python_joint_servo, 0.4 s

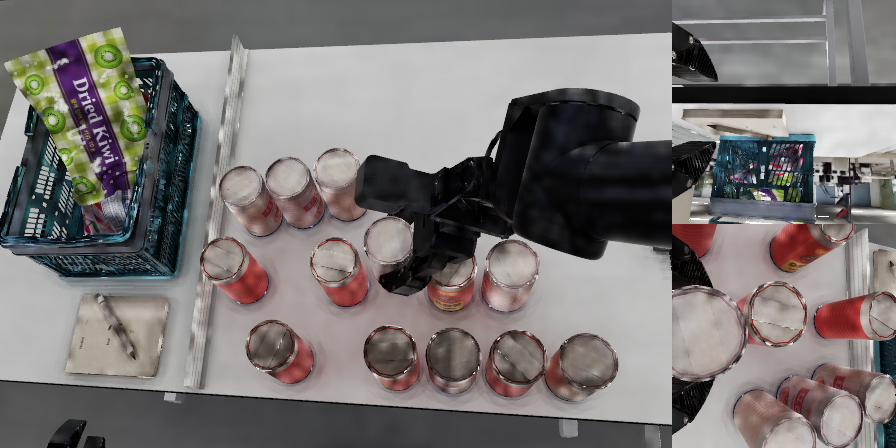R joints 87 -137 -43 -91 -57 4 22, 416 -145 102, 4 52 -85, 100 -8 0, 64. L joints 43 35 -29 -94 126 -24 -44, 183 289 32, 95 -4 -31, 31 -2 95, 54. Camera 145 -206 866, 38 16 -91, 3 -99 -16
right.servo_j([1.520, -2.386, -0.753, -1.591, -0.989, 0.068, 0.386])
right.gripper.move(0.064)
left.servo_j([0.747, 0.612, -0.501, -1.637, 2.193, -0.420, -0.773])
left.gripper.move(0.054)

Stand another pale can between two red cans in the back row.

right.servo_j([1.562, -2.392, -0.743, -1.583, -0.962, 0.039, 0.357])
right.gripper.move(0.048)
left.gripper.move(0.055)
